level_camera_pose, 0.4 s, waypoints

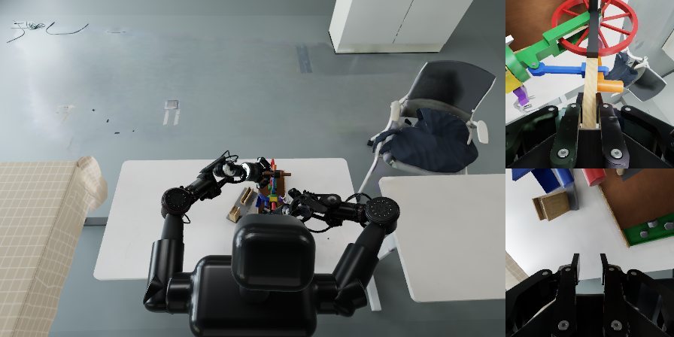R 63 1096 434, -52 85 6, 72 47 -51, 28. L 105 1042 645, 73 61 31, 2 -47 88, 17. Camera 1267, 1 84 54, 100 -2 0
R516774359448585506572547449028 L526760411573561531502453588017

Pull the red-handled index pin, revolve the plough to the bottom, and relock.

R527772371471593524593533483026 L526760411573561531502453588000
